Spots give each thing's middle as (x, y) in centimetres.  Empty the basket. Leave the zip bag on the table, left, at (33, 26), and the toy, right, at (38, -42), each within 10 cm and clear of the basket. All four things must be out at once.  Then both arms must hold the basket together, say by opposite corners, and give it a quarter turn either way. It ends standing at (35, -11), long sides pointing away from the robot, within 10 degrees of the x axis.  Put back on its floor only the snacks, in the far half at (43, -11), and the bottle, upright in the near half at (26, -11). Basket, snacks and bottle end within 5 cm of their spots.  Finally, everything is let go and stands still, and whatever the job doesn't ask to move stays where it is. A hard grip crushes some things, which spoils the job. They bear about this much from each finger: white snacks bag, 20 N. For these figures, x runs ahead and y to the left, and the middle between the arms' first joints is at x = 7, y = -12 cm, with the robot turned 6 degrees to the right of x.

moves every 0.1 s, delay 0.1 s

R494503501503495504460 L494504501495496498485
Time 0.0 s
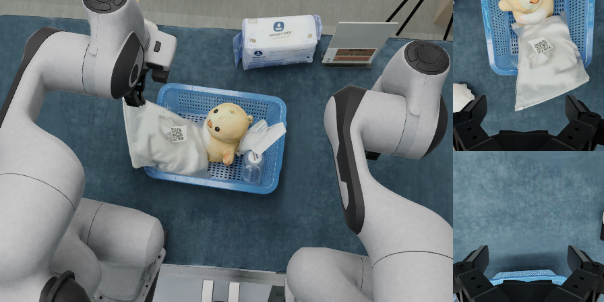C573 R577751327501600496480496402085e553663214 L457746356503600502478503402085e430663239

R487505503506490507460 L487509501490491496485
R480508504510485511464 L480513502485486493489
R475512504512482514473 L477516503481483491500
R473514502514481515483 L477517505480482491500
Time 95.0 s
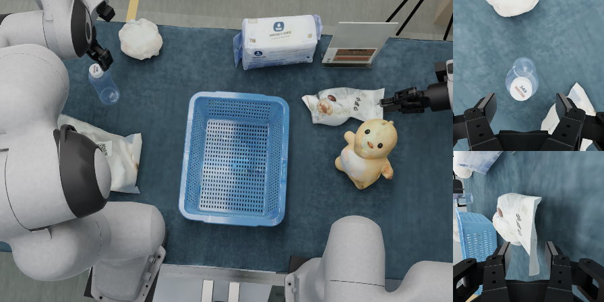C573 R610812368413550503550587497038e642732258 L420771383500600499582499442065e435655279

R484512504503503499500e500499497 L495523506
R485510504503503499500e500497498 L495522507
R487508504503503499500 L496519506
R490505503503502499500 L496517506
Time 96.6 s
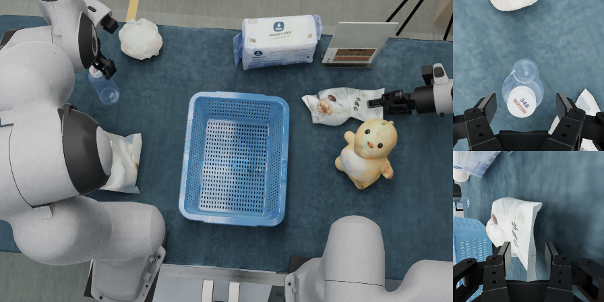C573 R604816369414551507551586498038e641730259 L419782383500600499582500443065e435655286

L498502503
L499500502
L500498502
L500498502
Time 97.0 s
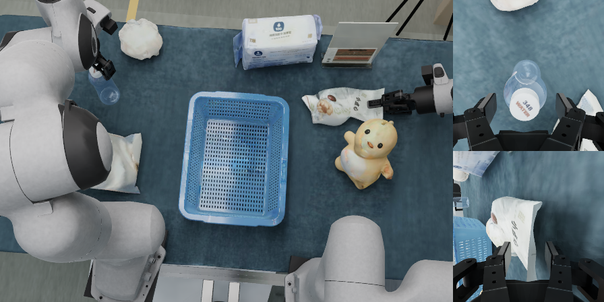C573 R604816369414551507551586498038e641730259 L418784384500600500582500442065e435655287

L500498502
hold
hold
hold
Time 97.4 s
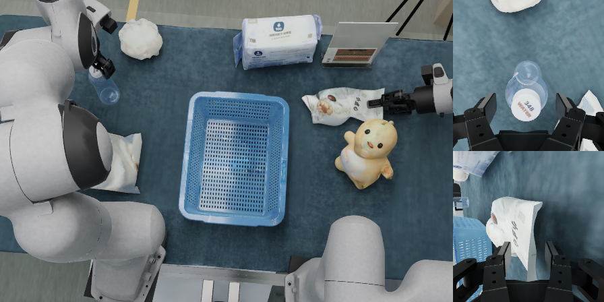C573 R603816369414551507551586498038e641730259 L418783385500600500581500442065e435655287

hold
hold
R500499501500500501481 L500500499500500500460
R500497501500500501481 L500500499500500500460
R500497501500500501485 L500500499500500500460
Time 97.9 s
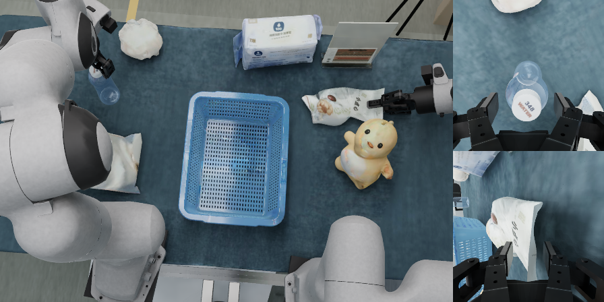C573 R603816369414551507551586498030e641730259 L418783385500600500581500442057e435655287

R500496501500500501494 L500500499500500500460
R500496501500500501492 L500500499500500500460
R500496501500500501492 L500500499500500500466
R500496500500500501495 L500500499500500500469
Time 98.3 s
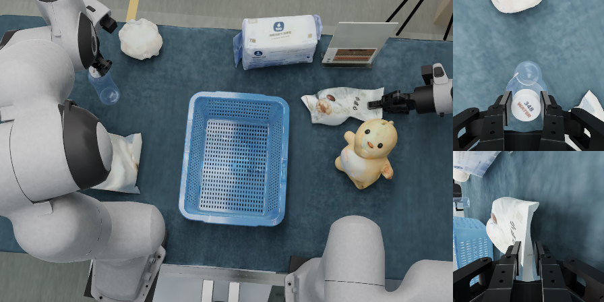C573 R603816369414551507551586498014e641730259 L418783385500600500581500442031e435655287

R500496500 L500500499500500500469
R500496500 L500500499500500500469
R500496500
R501497500
R501497500
R501498499
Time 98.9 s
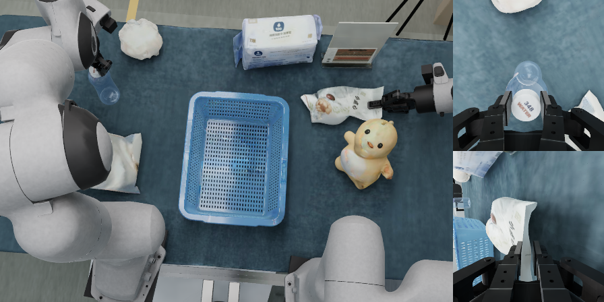C573 R603815370414550507550586498011e641730259 L418783385500600500581500442031e435655287

hold
R499486497499500498500 L500488499
R497473497499500496500 L500476499
R496453495498500488500 L500453499
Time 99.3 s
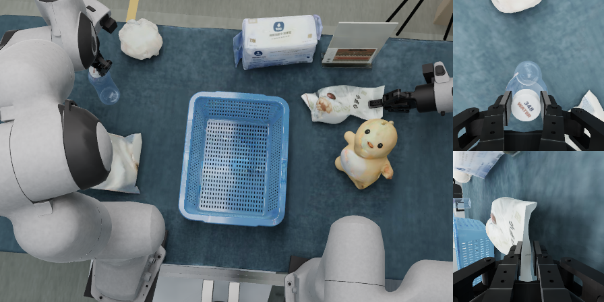C573 R604813371414550508550586499011e641729258 L418783384500600500581500442031e435655286

R494438491496500480500 L500432500
R492431486494499472500 L502415500
R491431483494500466500 L504408497
R486437482493500463500 L518419483502503502490
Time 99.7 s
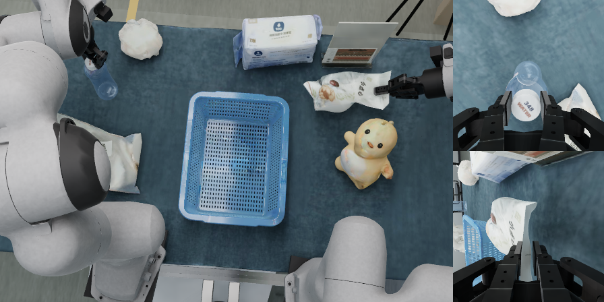C573 R602793372420559508559581499011e639717254 L419768384502600499581498442031e435655278

R482443481493501462500e454403484 L531433471501506503490
R481459482494501466500e455419487 L538456464501507503490
R482472484495502470500 L540474462501507503490
R484481487497502475500 L539487461501505503490
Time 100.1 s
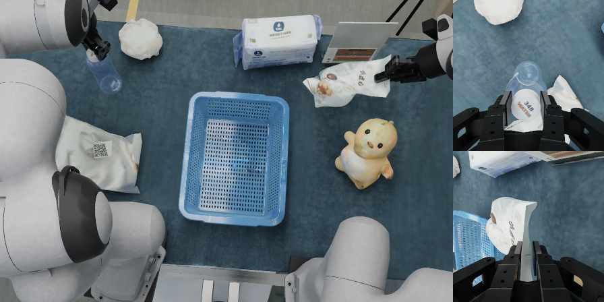C573 R595770370439579504579561498011e630695250 L427751378502600499577498436031e436655264

R492493491498502481500 L528494469501503502490
R493496493499498483500 L527495469501502502490
R493497495500495484500 L529494469502503501490
R489494496500491484500 L535493466502503501490
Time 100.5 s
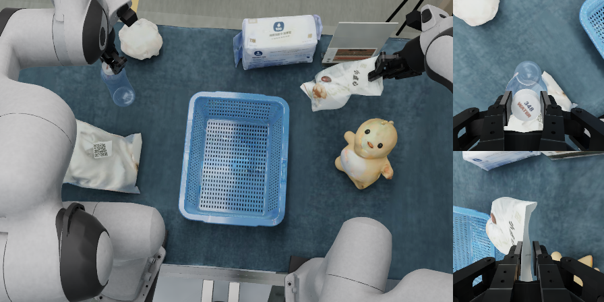C573 R589764368452588501588548499011e623684249 L436750369501600498573498431031e436657254

R492497496500493486500 L529492472502502501490
R490496495500491486500 L530491471502502501490
R488497496500489486500 L531491470502503501490
R484495496500487486500 L536492467502503501490
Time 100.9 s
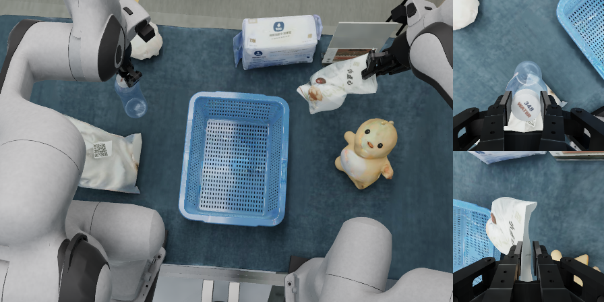C573 R584760367459591499591541507011e620680251 L445750362500600498569498427031e436659246

R488498497500489488500 L529492472503502501490
R485498498500487490500 L529492471503502501490
R482498498500485492500 L530492470503503500490
R477497498501483493500 L534493467502503500490
